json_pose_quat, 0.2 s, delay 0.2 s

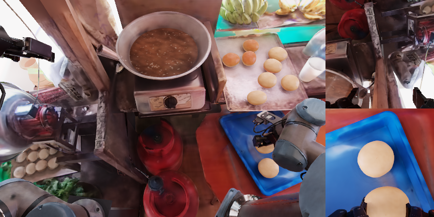R 341 -349 77, 0 0 -100, -9 100 0, 56. L 377 372 498, 46 1 -89, -3 100 0, 88. Camera 80 -1 842, 46 10 -88, 11 -99 -5
{"right": {"position": [0.341, -0.349, 0.077], "rotation": [0.000, 0.046, -0.999, 0.000], "gripper": 0.056}, "left": {"position": [0.377, 0.372, 0.498], "rotation": [0.237, -0.013, 0.971, 0.003], "gripper": 0.088}}

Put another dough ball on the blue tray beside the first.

{"right": {"position": [0.328, -0.343, 0.025], "rotation": [0.002, 0.043, -0.999, 0.000]}}
